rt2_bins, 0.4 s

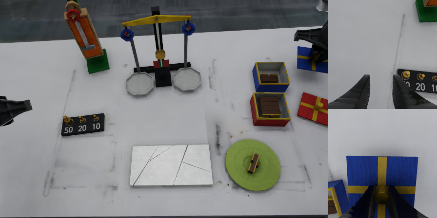R 462 -395 79, 19 -5 -98, -30 -95 -1, 13. L 278 348 181, 65 11 -75, 19 -98 2, 25. Camera 17 -2 569, 52 5 -85, -2 -100 -7

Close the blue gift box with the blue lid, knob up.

0 124 165 134 129 125 144 255 125 130 136 128 134 129 188
